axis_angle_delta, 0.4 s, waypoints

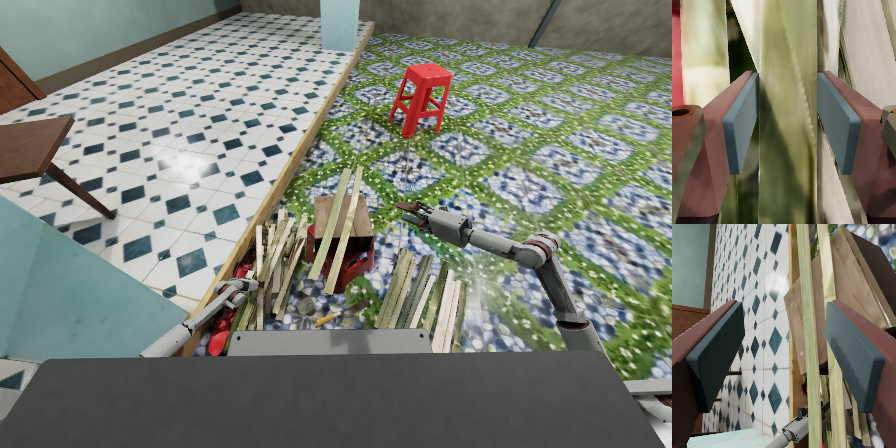R 567 -219 576, 74 54 -42, -13 -49 -86, 45. L 563 338 74, 44 -9 -89, -19 -98 0, 32. Base. Camera 117 0 1093, 61 -2 -79, -2 -100 2

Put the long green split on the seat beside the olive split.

right position: 0.0 0.0 0.0; rotation: -0.43 0.04 -0.90 0.1; gripper: 4.6
left position: -0.6 -2.9 0.2; rotation: 0.53 0.24 -0.82 0.3; gripper: 1.4
base: 0.0 0.0 0.0
